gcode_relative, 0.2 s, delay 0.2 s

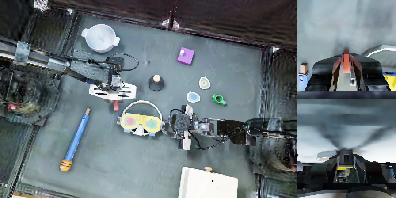R 0 -57 22, -6 81 -59, -100 -7 0, 26. L 58 141 36, 1 0 -100, 12 -99 0, 9. Camera -101 -10 727, 26 5 -96, 21 -98 1

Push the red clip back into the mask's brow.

T1 G91 G1 X0.0 Y0.0 Z0.0 A0.0 B0.0 C0.0 S0.0
T2 G91 G1 X4.6 Y-33.2 Z-2.7 A0.1 B0.2 C-1.0 S0.0
